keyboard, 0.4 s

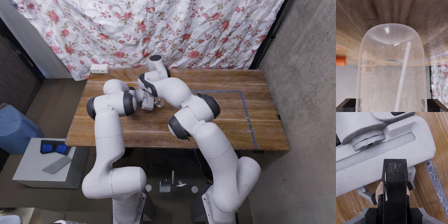R -73 965 822, 1 100 1, 39 -1 92, 30. L -74 1052 822, 99 16 -1, 1 0 100, 62. Camera 1128, -1 83 56, 100 1 0

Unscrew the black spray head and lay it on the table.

R> r20 s1 q2 x11 L> x7
